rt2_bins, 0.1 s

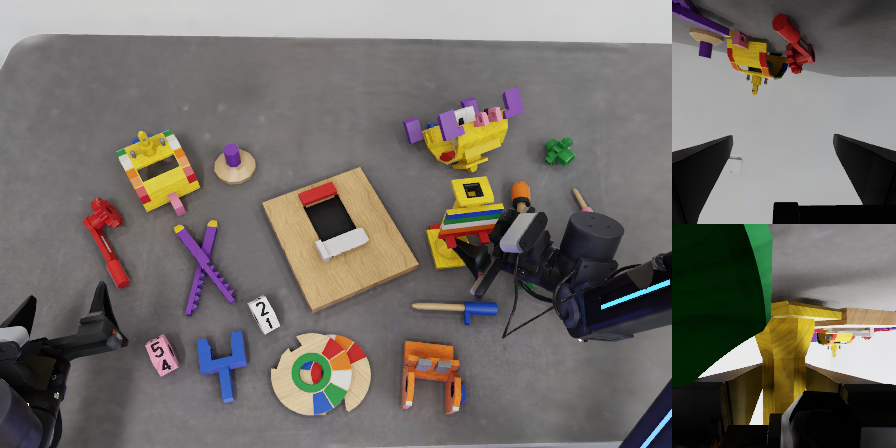R 380 -192 55, 57 78 -28, -80 59 2, 33. L 238 313 122, 97 10 -22, -14 97 -19, 87. Camera 8 -2 700, 51 -2 -86, 0 -100 2

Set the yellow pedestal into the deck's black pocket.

0 128 128 137 128 128 128 255 128 128 128 128 128 128 0
